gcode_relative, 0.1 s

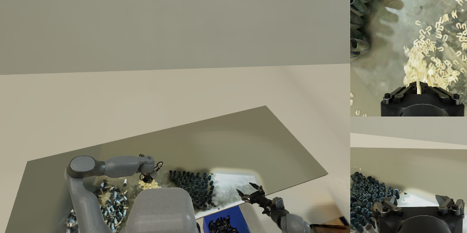R 290 -458 238, 75 31 -58, 37 -93 -1, 89. L 421 102 20, 0 0 -100, -74 68 0, 9. Camera -46 -69 1236, 67 -2 -75, -4 -100 -1

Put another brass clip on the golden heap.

T2 G91 G1 X0.4 Y-0.8 Z2.2 A0.0 B0.0 C-0.5 S21.4
